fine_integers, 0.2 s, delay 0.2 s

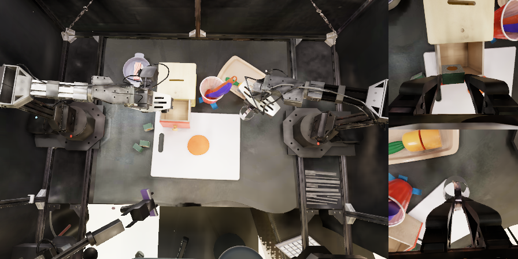R 65 -216 132, -1 0 -100, -65 -76 1, 10. L 44 113 165, 16 -27 -95, -6 -96 26, 36. Camera -201 -18 1019, 20 1 -98, 3 -100 -1
6466,-21583,13248,29439,-10883,-117,1045,4356,11268,16506,28597,-594,2365,3592

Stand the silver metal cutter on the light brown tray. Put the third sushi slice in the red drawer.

12919,-23808,14199,30322,-8196,-74,0,5597,7074,12739,27905,-971,2957,0
